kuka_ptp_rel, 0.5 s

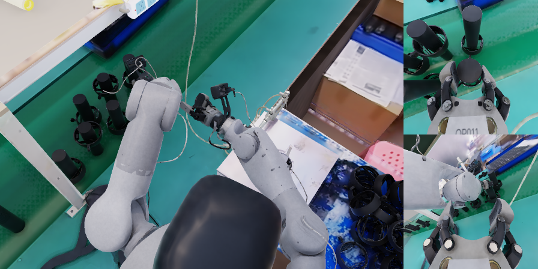R joints -9 -108 -6 -42 31 -26 12, 431 381 274, 2 100 2, 84 -1 -54, 83. L joints 145 75 -67 -90 -131 18 18, 458 638 148, 27 77 -57, 94 -34 -1, 52. Camera -63 -61 1164, 41 32 -86, 62 -79 0

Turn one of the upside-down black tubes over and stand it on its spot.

R: PTP_REL {A1 5.28, A2 -0.90, A3 -10.86, A4 -0.44, A5 -23.91, A6 -1.13, A7 -21.30}
R: GRIP(83.7)
L: PTP_REL {A1 0.01, A2 -0.09, A3 -0.09, A4 0.10, A5 0.02, A6 -0.01, A7 -0.03}
L: GRIP(11.5)
